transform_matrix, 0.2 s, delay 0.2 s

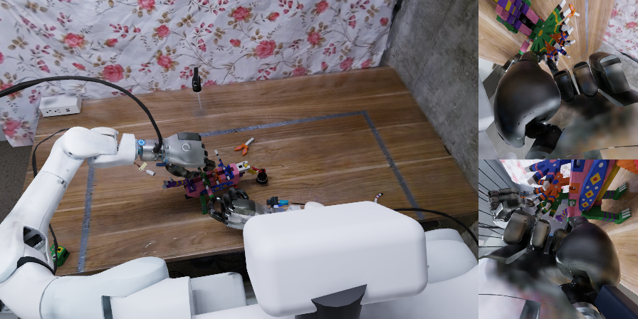R 431 102 111, 76 59 -27, 36 -74 -57, 0, tips 7 -168 230, 6 -172 232, 9 -149 145, 31 -152 139, 49 -153 126. L 467 127 205, 23 -24 -94, 24 -92 29, 15, tips -30 158 223, -29 181 220, -17 158 128, 3 162 122, 21 171 111. Camera -174 120 1060, 61 -9 -78, -15 -99 0
right matrix: 0.539 0.363 0.760 0.431 -0.335 -0.736 0.589 0.102 0.773 -0.572 -0.274 0.111; gripper: 0.000; thumb: 0.007 -0.168 0.230; index: 0.006 -0.172 0.232; middle: 0.009 -0.149 0.145; ring: 0.031 -0.152 0.139; little: 0.049 -0.153 0.126
left matrix: 0.944 0.241 0.225 0.467 0.294 -0.925 -0.242 0.127 0.150 0.294 -0.944 0.205; gripper: 0.015; thumb: -0.030 0.158 0.223; index: -0.029 0.181 0.220; middle: -0.017 0.158 0.128; ring: 0.003 0.162 0.122; little: 0.021 0.171 0.111

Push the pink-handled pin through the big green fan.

right matrix: 0.539 0.363 0.760 0.438 -0.336 -0.735 0.589 0.104 0.773 -0.573 -0.274 0.111
left matrix: 0.942 0.240 0.234 0.464 0.295 -0.926 -0.236 0.132 0.160 0.292 -0.943 0.221; gripper: 0.018; thumb: -0.030 0.159 0.223
